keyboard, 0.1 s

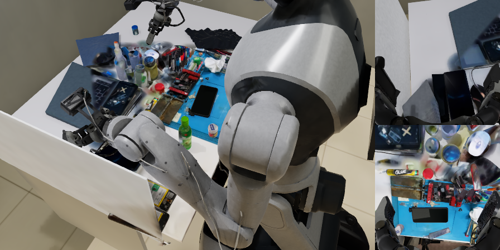R -120 620 913, -36 93 11, 30 0 95, 121. L -293 634 510, -76 43 49, 54 0 84, 121. Camera 868, 0 78 62, 100 0 0

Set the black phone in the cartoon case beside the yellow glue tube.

R> d6 f2 s9 l2 L> a2 r11 i1 j1
